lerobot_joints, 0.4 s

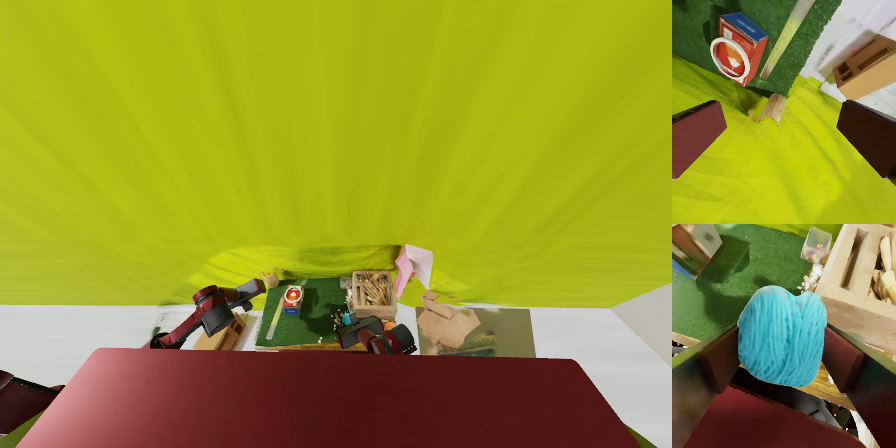R joints 95 -97 -116 -87 -7 61 6, 380 -64 131, 52 20 -83, 35 -94 0, 56. L joints -86 -74 140 -129 12 98 101, 435 334 237, 42 0 -91, -45 87 -21, 91. Torso joints 348. Base. Camera 91 -1 965, 73 1 -68, 2 -100 1
{"right_j1.pos": 95.1, "right_j2.pos": -97.1, "right_j3.pos": -116.0, "right_j4.pos": -87.4, "right_j5.pos": -7.4, "right_j6.pos": 61.2, "right_j7.pos": 6.2, "right_grip.pos": 61, "left_j1.pos": -86.4, "left_j2.pos": -73.5, "left_j3.pos": 139.8, "left_j4.pos": -129.2, "left_j5.pos": 12.0, "left_j6.pos": 98.4, "left_j7.pos": 101.1, "left_grip.pos": 99, "t1.pos": 348.0, "forward.pos": 0.0, "left.pos": 0.0, "turn_left.pos": 0.0}

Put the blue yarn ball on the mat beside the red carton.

{"right_j1.pos": 101.0, "right_j2.pos": -100.7, "right_j3.pos": -120.5, "right_j4.pos": -74.6, "right_j5.pos": -6.8, "right_j6.pos": 55.4, "right_j7.pos": 10.8, "right_grip.pos": 43, "left_j1.pos": -86.4, "left_j2.pos": -73.5, "left_j3.pos": 139.8, "left_j4.pos": -129.2, "left_j5.pos": 12.0, "left_j6.pos": 98.4, "left_j7.pos": 101.1, "left_grip.pos": 100, "t1.pos": 348.0, "forward.pos": 0.0, "left.pos": -0.2, "turn_left.pos": 0.0}
